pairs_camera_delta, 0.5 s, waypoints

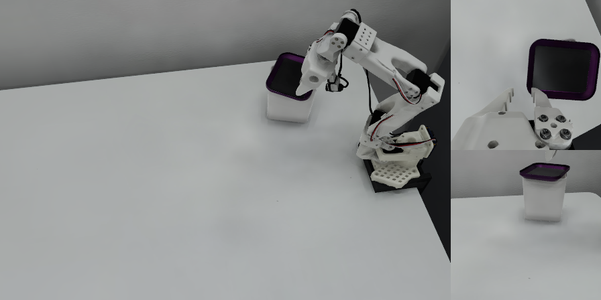R 136 -116 870, -27 43 86, 32 -80 50, 21. Camera 810, 0 -56 -83

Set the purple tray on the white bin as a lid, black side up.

done
